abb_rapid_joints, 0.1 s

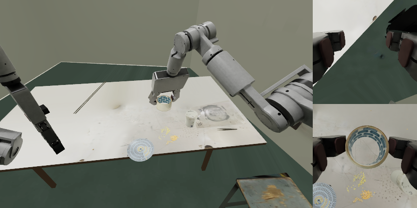R joints -9 101 55 -42 26 89 18, 763 -33 131, 48 10 -87, 21 -98 1, 84. L joints -150 -73 112 -107 -69 147 -22, 450 437 149, -4 -4 -100, -65 -76 6, 102. Torso joints 169. Base. Camera 59 2 660, 79 0 -62, 0 -100 -1
T_ROB_R: MoveAbsJ [-9.2,101.4,54.9,-41.8,25.7,88.6,18.5], vmax, fine, tool0;
T_ROB_R: g_MoveTo 84.1;
T_ROB_L: MoveAbsJ [-149.8,-72.6,112.2,-107.0,-69.2,147.4,-22.0], vmax, fine, tool0;
T_ROB_L: g_MoveTo 102.0;
Set_torso [169.0];
Set_base [0.0,0.0,0.0];

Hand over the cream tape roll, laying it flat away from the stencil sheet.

T_ROB_R: MoveAbsJ [-9.5,103.3,55.3,-39.9,27.2,85.8,13.9], vmax, fine, tool0;
T_ROB_R: g_MoveTo 75.9;
